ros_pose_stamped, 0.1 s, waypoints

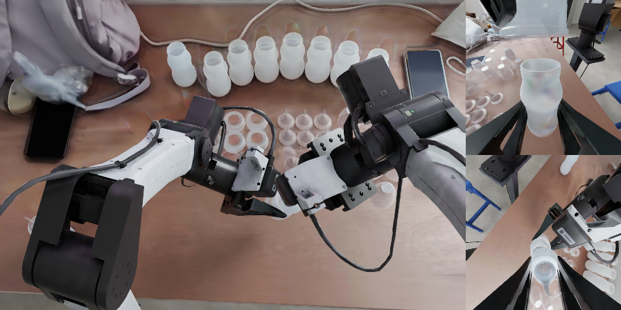R 247 -20 190, -3 56 -83, 81 50 31, 37. L 256 15 102, -19 -87 -46, -97 22 -2, 45. Camera 3 9 839, 41 12 -91, 7 -99 -10
right_pose: {position: {x: 0.2467, y: -0.0204, z: 0.1904}, orientation: {x: -0.428, y: -0.855, z: -0.253, w: 0.147}}
right_gripper: {position: 0.0374}
left_pose: {position: {x: 0.2561, y: 0.0154, z: 0.1016}, orientation: {x: 0.527, y: -0.672, z: 0.332, w: 0.401}}
left_gripper: {position: 0.0449}

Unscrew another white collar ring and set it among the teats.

right_pose: {position: {x: 0.2466, y: -0.0203, z: 0.1905}, orientation: {x: -0.428, y: -0.855, z: -0.253, w: 0.147}}
right_gripper: {position: 0.0000}
left_pose: {position: {x: 0.2561, y: 0.0154, z: 0.1015}, orientation: {x: 0.527, y: -0.672, z: 0.333, w: 0.401}}
left_gripper: {position: 0.0000}
